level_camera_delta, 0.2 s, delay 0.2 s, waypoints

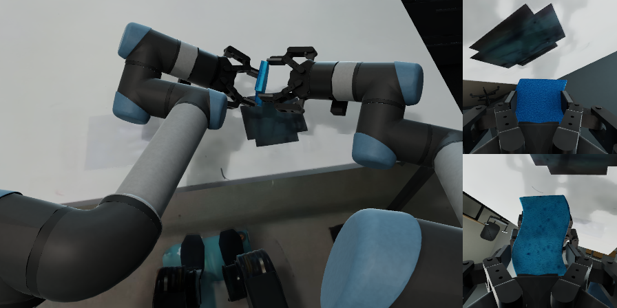R 79 693 605, -83 40 38, -24 37 -90, 71. L 52 745 622, 89 46 -5, 24 -36 90, 55. Camera 856, 0 86 52, 100 0 0

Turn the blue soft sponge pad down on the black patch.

R501498501501500500487 L501499500500500500461
